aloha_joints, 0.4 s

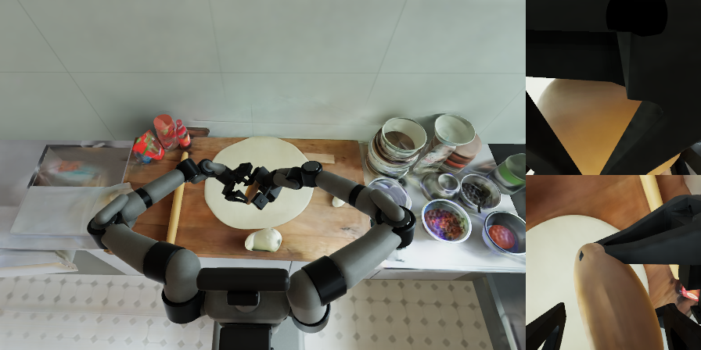R joints -82 53 -84 -109 -2 -25 -35, 377 6 265, 5 64 -77, 42 69 60, 67. L joints -59 56 -62 -109 43 12 -65, 373 15 249, -30 -76 -58, -95 25 16, 73. Camera -129 -49 1236, 51 2 -86, 2 -100 -1
[-1.035, 0.975, -1.084, -1.902, 0.746, 0.217, -1.141, 0.81, -1.427, 0.928, -1.462, -1.894, -0.041, -0.432, -0.606, 0.74]

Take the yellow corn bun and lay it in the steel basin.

[-1.041, 0.972, -1.079, -1.900, 0.750, 0.222, -1.147, 0.78, -1.427, 0.923, -1.462, -1.892, -0.041, -0.429, -0.606, 0.64]
